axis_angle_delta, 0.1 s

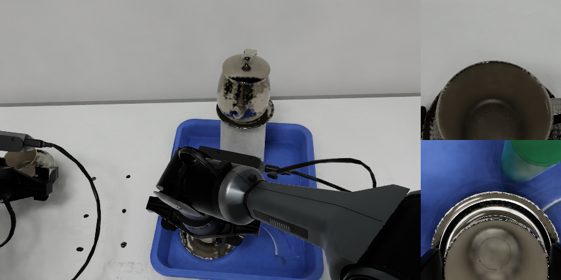R 377 11 32, 33 -9 -94, -29 -96 -1, 70. L 495 329 42, 80 -16 -58, -19 -98 0, 93. Camera 13 -1 620, 68 1 -73, -1 -100 -3

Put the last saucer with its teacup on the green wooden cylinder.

right position: -0.2 0.0 1.1; rotation: -0.54 0.82 -0.18 0.1; gripper: 7.1
left position: 0.0 0.0 0.1; rotation: -0.69 -0.73 -0.01 0.6; gripper: 7.9
